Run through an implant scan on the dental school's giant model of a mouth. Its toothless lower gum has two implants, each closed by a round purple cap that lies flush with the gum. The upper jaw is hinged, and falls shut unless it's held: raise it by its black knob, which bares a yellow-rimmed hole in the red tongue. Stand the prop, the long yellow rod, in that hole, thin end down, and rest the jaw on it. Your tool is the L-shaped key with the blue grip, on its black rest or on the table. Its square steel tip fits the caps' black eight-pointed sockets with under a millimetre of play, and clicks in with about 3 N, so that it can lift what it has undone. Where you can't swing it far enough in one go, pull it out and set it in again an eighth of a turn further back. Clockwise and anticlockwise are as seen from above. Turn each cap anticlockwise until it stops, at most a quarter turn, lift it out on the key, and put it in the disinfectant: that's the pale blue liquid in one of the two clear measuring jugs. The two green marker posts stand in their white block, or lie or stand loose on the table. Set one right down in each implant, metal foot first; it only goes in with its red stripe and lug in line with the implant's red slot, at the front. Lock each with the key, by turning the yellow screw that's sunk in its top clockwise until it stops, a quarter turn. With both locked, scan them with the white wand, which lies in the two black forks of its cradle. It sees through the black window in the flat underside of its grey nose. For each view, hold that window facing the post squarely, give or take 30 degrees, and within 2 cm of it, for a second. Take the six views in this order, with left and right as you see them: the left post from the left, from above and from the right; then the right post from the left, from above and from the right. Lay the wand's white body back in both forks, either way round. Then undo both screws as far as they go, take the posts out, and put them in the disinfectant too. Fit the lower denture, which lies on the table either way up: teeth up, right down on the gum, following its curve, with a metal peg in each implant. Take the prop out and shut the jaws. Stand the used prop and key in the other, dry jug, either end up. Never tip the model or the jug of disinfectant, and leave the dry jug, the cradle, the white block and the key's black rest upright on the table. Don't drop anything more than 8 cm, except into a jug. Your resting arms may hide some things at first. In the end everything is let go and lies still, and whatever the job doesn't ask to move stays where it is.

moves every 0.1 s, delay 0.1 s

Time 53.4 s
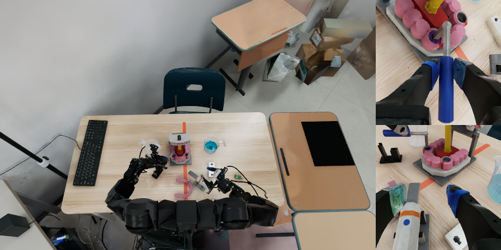C561 R522795344426525563565502576044e580740284 L476803365567563540572459443016e428747296

hold
hold
hold
hold
L501501500500501499490
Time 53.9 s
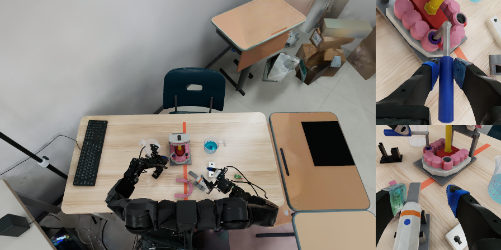C561 R522795344426525563565502576044e580740283 L476803365567562540571459443016e429747297

L501503499500503499490
L501505499
L503506499
L502506498
L499508495
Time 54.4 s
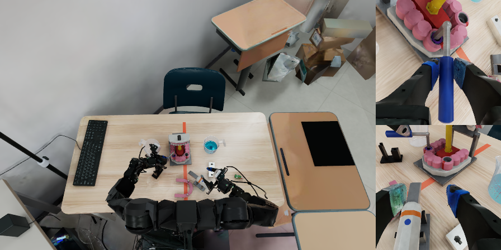C561 R521795344426525563565502576044e580740283 L476804365568561540570459442016e429747298

L499508495
L500508496
L501508497e499497505
L500509496e499497504
L498509494498501503490
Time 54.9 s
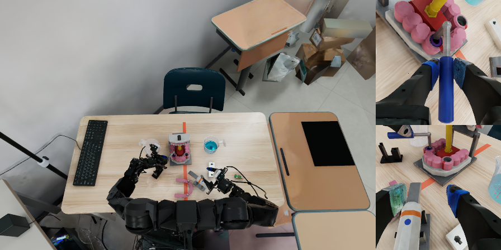C561 R521795344426525563565502576044e580740283 L477804366570559540569458441016e430747299

L497507495498500502490
L497507495498500502490
L497507495498500502490
L497507495
L497507495
L497507495
L497506496
L497506496
L497506496
L497505497
L497504498
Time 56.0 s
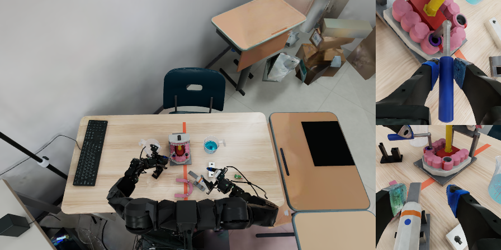C561 R521795344426525563565502576044e580740283 L477804365570559540569458441016e429747299

L497504498
L497504498
L498499500500500501490
L499493502501499500490
L499494503
L501495503
L502495503
L502495503
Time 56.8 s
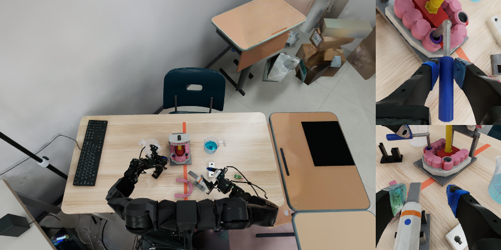C561 R521795344426525563565502576044e580740283 L476804365569561540570459442016e429746299

L502495504
L502495504
L502495503
L502495503
L502495503
L502496502
L502497502
L501497502
L501498502
L501498501
hold
L500497499496503502490
L501495497493505505490
L501494500496504504490
L501496502
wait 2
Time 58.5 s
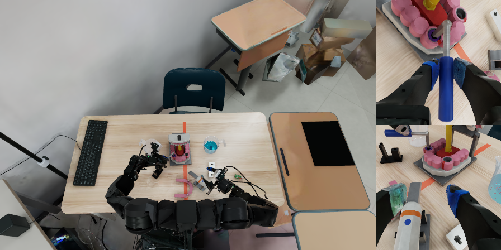C561 R521795344426525563565502576044e580740283 L476803364568566533570458442016e428745300

L502499500
L502499500
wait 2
L500503500
L500506499
L500506499
L500506498
L498507497
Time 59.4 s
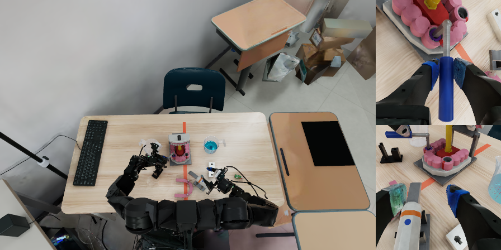C561 R521795344426525563565502576044e580740283 L476804365568565534569457442016e429745301

L498507498
L499507499
L499506499
L498504499
L498502499
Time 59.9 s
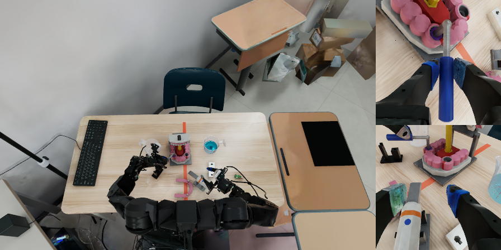C561 R521795344426525563565502576044e580740283 L476806365569565533569457442016e430746300

L499502499
L499502499
L499502499
L499502499
L499502499
L499502499
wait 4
L502498500500493500490
L505496500500485499490
L507497497500481498490
L507498496501480498490
L508497497501479498490
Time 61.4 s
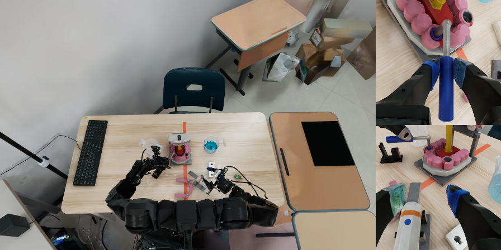C561 R521795344426525563565502576044e580740283 L478806364560566545579458455016e429747296

L509497497500480497490
L509497498500480497490
L509497498501480498490
L508498499501480498490
L508498499500480498490
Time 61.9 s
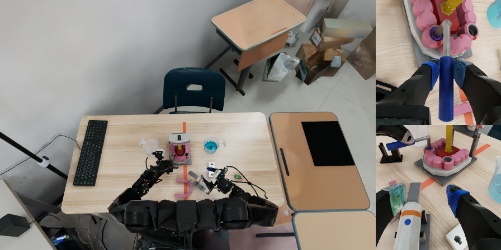C561 R521795344426525563565502576044e580740283 L482806363539565565590458487016e433753288

L508497500500480498490
L508497501501479498490
L507499501501481498490
L506500501500482498490
L503499500500496498490e512505492
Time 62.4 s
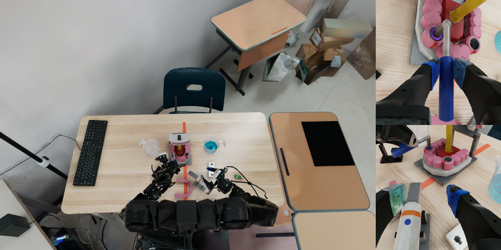C561 R521795344426525563565502576044e580740283 L485806363518565574590458515016e441757284

L500498499500510498490e494498495
L498496500500509497490
L500494502500503498490
L501492503
L501491503
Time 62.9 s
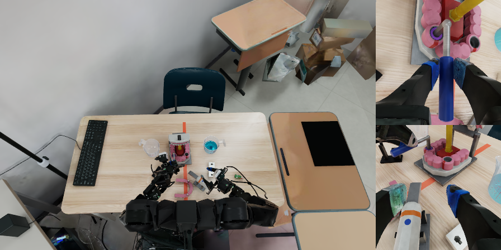C561 R521795344426525563565502576044e580740283 L484805363522566572590459510016e441758283

L500488502
L500485501502499498490
L501488501502499498490e501501494
L502493501e503502495
L503497500500500497490
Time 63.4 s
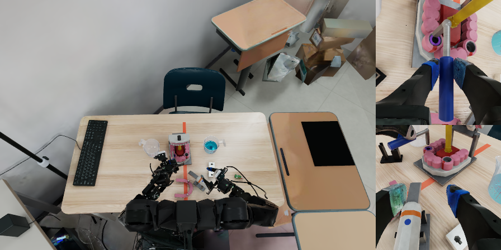C561 R521795344426525563565502576044e580740283 L483802363521566572591459511016e441757282

L504496500501500497490
L505496501501501497490
L505497500
L503497501
L502498501
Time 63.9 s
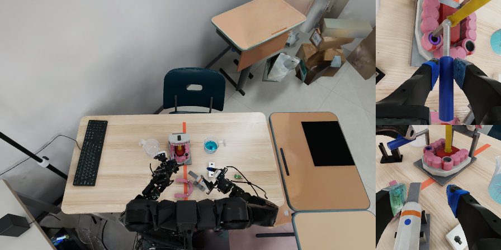C561 R521795344426525563565502576044e580740283 L483801363522566572590458511016e441758282

hold
hold
hold
hold
L499500499500507501490
L498500497501513501490
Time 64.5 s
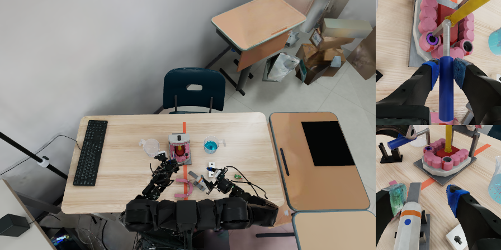C561 R521795344426525563565502576044e580740283 L485801363526565572590456507016e439757282

L491502498500517502490
L488502501500518502490
L487501503500518503490
L487501503500518502490
L489500504500518501490
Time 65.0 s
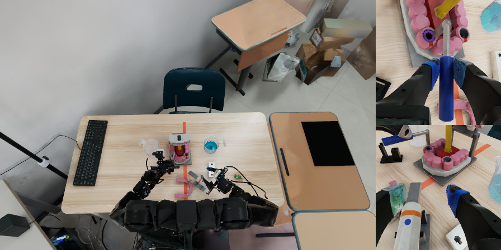C561 R521795344426525563565502576044e580740283 L482801362547565560587456478016e432753286

L487501505500517502490
L488501505500517502490
L489501506501518502490
L489501507501518502490
L490500507500518502490
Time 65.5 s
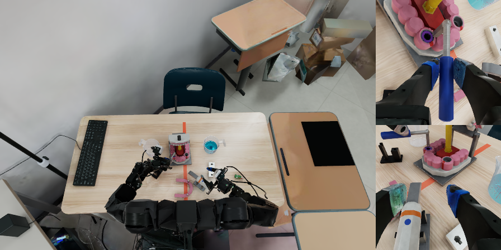C561 R521795344426525563565502576044e580740283 L479801362564564542576457451016e429748293

L491500508500516502490
L492500508500515501490
L496502505501502501490
L498504504501489501490
L502504497500492500490
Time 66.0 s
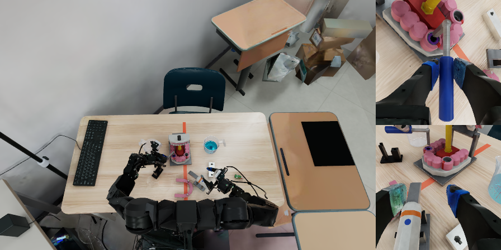C561 R521795344426525563565502576044e580740283 L476801365569565534569458440016e430746300

L499505495
L496502500
L496501501
L496501501
L496501501
L497501501
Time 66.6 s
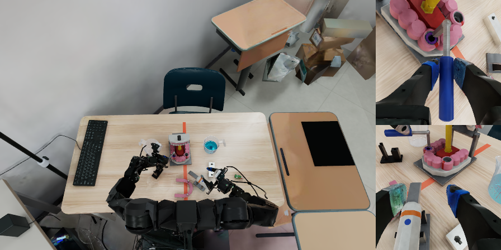C561 R521795344426525563565502576044e580740283 L477802364567565536571458443016e429747297

L498501500
hold
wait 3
L500501500
L500502500499500499490
L500502499
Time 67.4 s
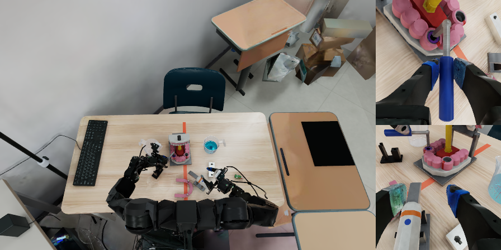C561 R521795344426525563565502576044e580740283 L476803364566565536572458444016e429747297

L501502498
L503503498
L503505499
L502507498500501500490
L500508496
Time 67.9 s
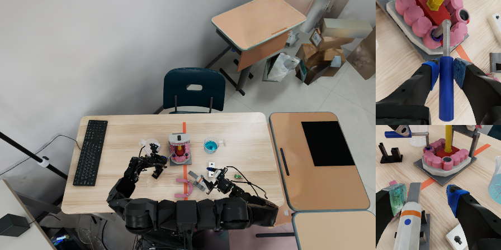C561 R521795344426525563565502576044e580740283 L475804365567564537571457444016e430747298

L500508496e499497504
L501508497e499497505
L499508496498502502490
L497507497498501502490
L497507496498500503490
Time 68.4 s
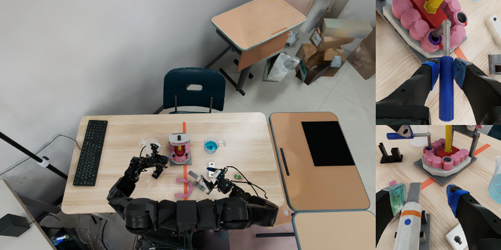C561 R521795344426525563565502576044e580740283 L477804365569562537570457443016e430747299

L497507496498500503490
L498507496498500503490
L497507496498501503490
L497507496
L497506496
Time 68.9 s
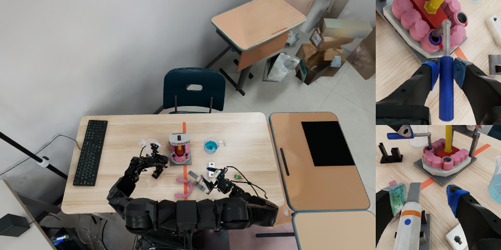C561 R521795344426525563565502576044e580740283 L477804365569563537570457443016e430747299

L497506496
L498506496
L498502499499500501490
L499497501500499500490
L499496502
L499494502501500499490
L500495502
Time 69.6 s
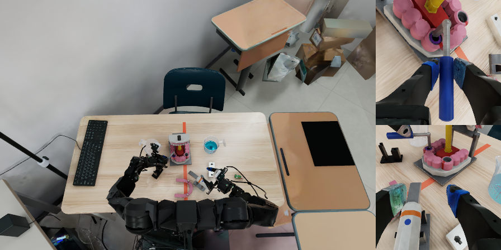C561 R521795344426525563565502576044e580740283 L476804365568564537570457443016e430747299

L501495502
L502496502
L502496502
L502496502
L502495502
L502496501
L501497501
L501498501
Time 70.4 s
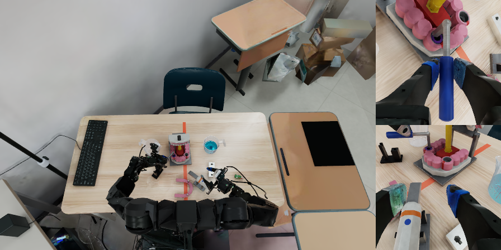C561 R521795344426525563565502576044e580740283 L476804365568564537571457444016e429746299

L501498501
hold
hold
L501499497499500501490
L501499494497500503490
L500500495498500502490
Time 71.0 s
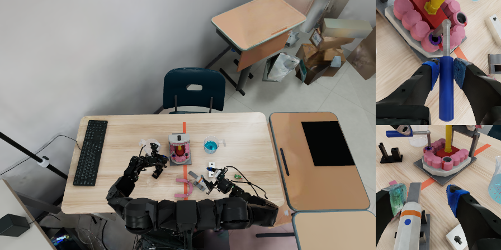C561 R521795344426525563565502576044e580740283 L476803365567564536571457444016e429746299

L500501497
L499502499
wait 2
L499504499
L499507499499501501490
L499507498
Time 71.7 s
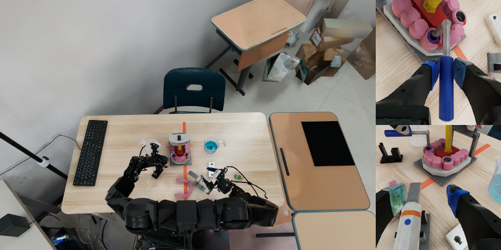C561 R521795344426525563565502576044e580740283 L476803364567565536571457444016e429746298

L500506498
L499508497
L499507497
L498506498
L499506499
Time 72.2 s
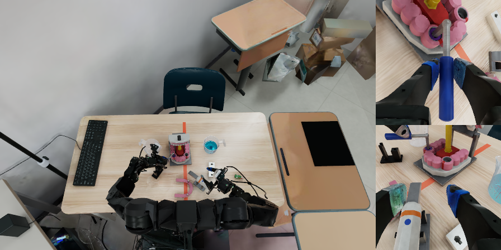C561 R521795344426525563565502576044e580740283 L476805364568564536570457443016e429747299

L499505499
L498505499
L498504499
L498504499
L498504498
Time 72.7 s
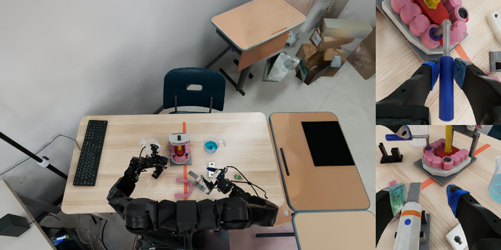C561 R521795344426525563565502576044e580740283 L476805364569564535570456443016e430747299

L498504498
L498504499
L498503499
L499502499
hold
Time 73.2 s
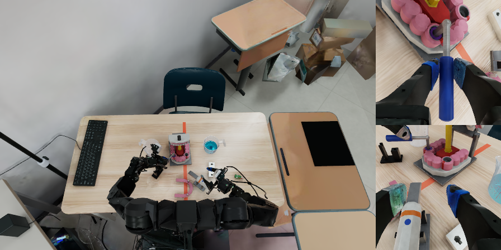C561 R521795344426525563565502576044e580740283 L476806364568565535570457443016e430747298

hold
L502499499500493500490
L506496500500486500490
L507497497500481499490
L507498497501480498490
L508498497501480498490
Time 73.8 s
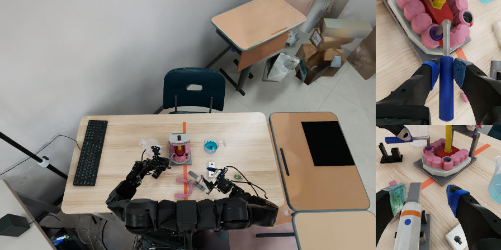C561 R521795344426525563565502576044e580740283 L478805363558566548581458460016e429749293

L508498498501481499490
L508498498501481499490
L508498499501480498490
L508498499500480498490
L508498500500480498490
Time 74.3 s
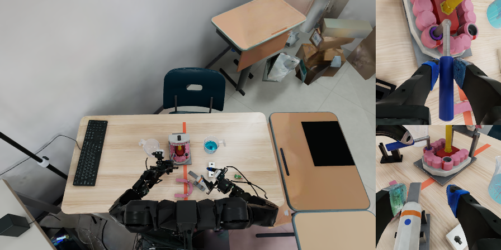C561 R521795344426525563565502576044e580740283 L482805363539566564590458488016e433753286

L508498500501480498490
L508498501501480498490
L506499501500481499490
L505500501500483499490
L502499500500497498490e511505492
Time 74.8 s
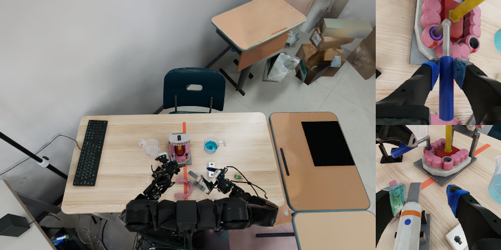C561 R521795344426525563565502576044e580740283 L485806363517566573589458517016e441758283

L500498499500510498490e494498496
L498496501500508497490
L499494503
L501492503
L500490503
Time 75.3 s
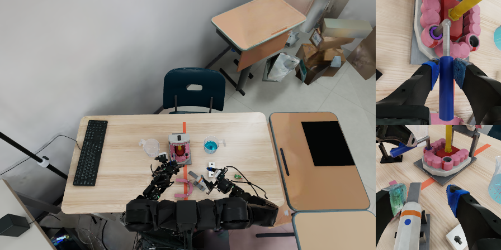C561 R521795344426525563565502576044e580740283 L484805362523566571590458510016e442758281

L500487502
L499485501e501501495
L500489501e503501495
L501493502502498498490
L503496502
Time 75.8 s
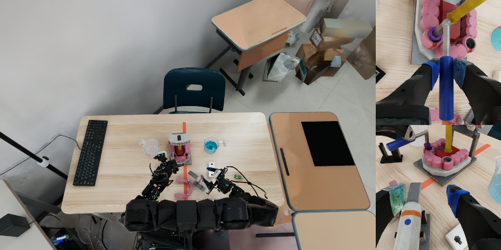C561 R521795344426525563565502576044e580740283 L483802362523567571590458510016e442758281

L502495502
L501495502
L501495502
L501497502
L501498502
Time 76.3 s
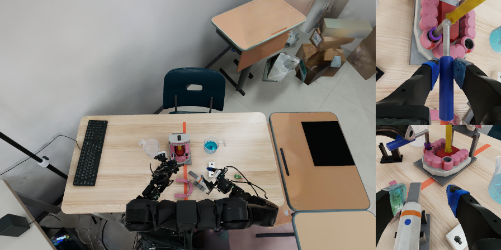C561 R521795344426525563565502576044e580740283 L483801362523566572590458510016e442758281

hold
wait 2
L500493500
L499486500
R486501505500496500500 L498486498500503500490
R472502511499492499500 L496490495500505501490
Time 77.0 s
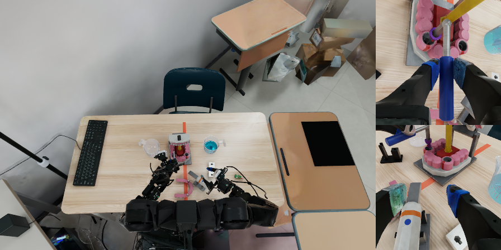C561 R520795344425526561564502577044e579741285 L484797362525565572590456509016e441758280

R477500511500493499500 L496495496500504501490e497499494
R478500511500493498500 L498496495500505500490e498500492
R473505511499491497500 L497497492500506500490
R464502514500490498500 L497496490500507500490
R464501515500490498500 L494496488500509501490
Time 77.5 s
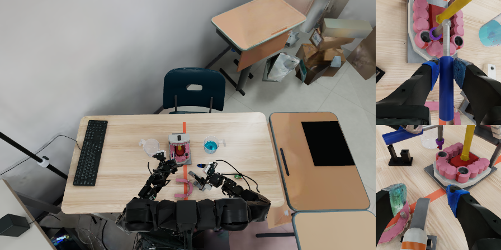C561 R505796350418528549552502586044e573745291 L483795359531565569590457500016e437756278

R467504513499490497500 L494494486500512501490
R470503513499491498500 L493494487500512501490
R481502509500494498500 L494496491500508501490
R485502507500496498500 L495498491500508501490
R485503506499496498500 L497499490500509501490
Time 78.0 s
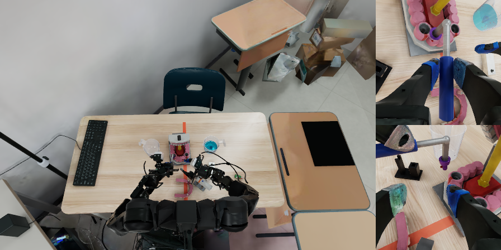C561 R492797354413531538541501591044e564749300 L481792354542565563589457485016e430752276

R484501507500495499500 L495499492500508501490
R489502506500496499500 L496499493499507501490
R492502505500497498500 L496499494499506501490
R493501503 L498500495500505501490
R497500502 L497500495500506501490
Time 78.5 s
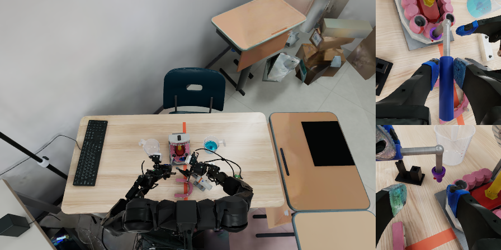C561 R486797356411532533535501593044e559749304 L480792351548565558587458475016e426749276

L495500493500508501490
L493501493500509501490
L493502494499508502490
L495502496499504502490
L497501499
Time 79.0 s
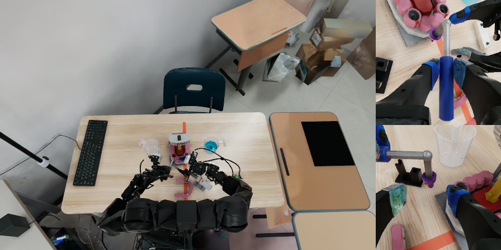C561 R486797356411532533535501594044e559749304 L479792348555566551584458465016e423747276

hold
hold
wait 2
R494502502
R490504504500499501500
R487504504
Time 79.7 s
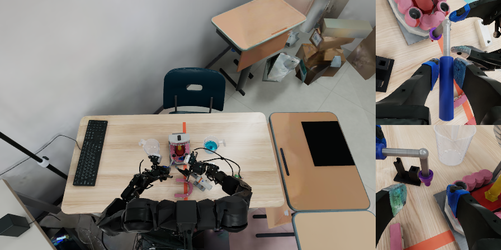C561 R484798357411533532534501594044e557750305 L478792348555566551584458464016e423746276

R493502502
R495502501
R494501502
R492501503
R492501503
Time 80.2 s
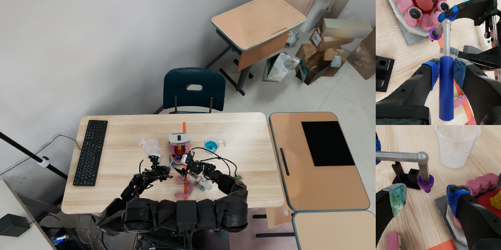C561 R481800358411533532534501594044e553750307 L478792348555566551584458464016e423746276

R492502503
R494501502
R497499501
hold
R499499500500499501460
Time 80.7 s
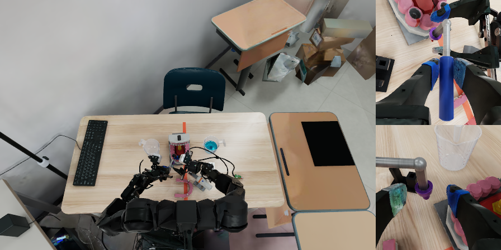C561 R479801359411533532534501594044e550750308 L478792348555566551584458464016e423746276

R499499500500499501460
R499499500500500500469
R499499501500500500482
R500500500500500500482
R500500500500500501482
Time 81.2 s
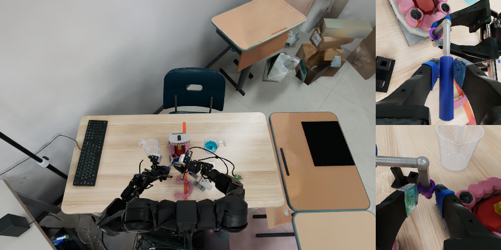C561 R479801359411533531533502594018e550750308 L478792348554566552584459464016e423746276

hold
hold
hold
hold
L500497500
R499501500 L500494500
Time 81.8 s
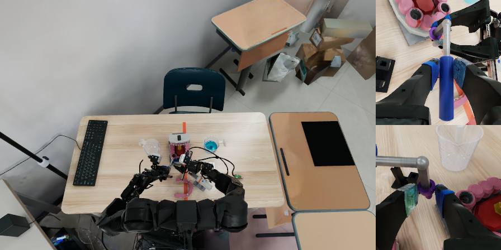C561 R479801359410532531533502594018e550750308 L478792348554566552584459464016e423746276

L501491500
R501503500 L501490500
R502505500 L503489501
R503506500 L504490501
R504507500500500497490 L505492501502501497490
